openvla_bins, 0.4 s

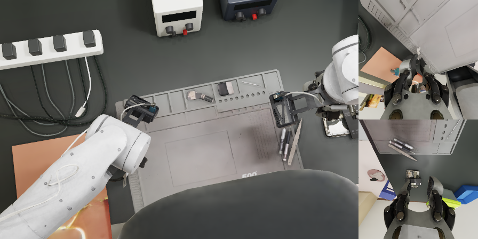R 299 -38 964, 1 18 98, -22 -96 18, 44. L -114 86 1034, -2 17 98, 90 44 -6, 4. Camera 1078, 0 -17 -99

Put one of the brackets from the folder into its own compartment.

128 128 128 128 128 128 94 166 104 133 128 134 164 0
